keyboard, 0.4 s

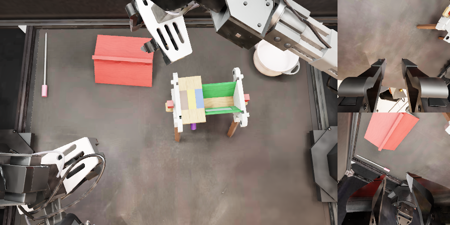R -58 441 242, -39 91 13, 43 30 -85, 30. L -140 463 -8, 31 95 0, 82 -27 50, 23. Camera 705, -1 98 20, 100 1 0

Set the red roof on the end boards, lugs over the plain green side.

R> a19 f48 w15 k1 e10 j4 x1
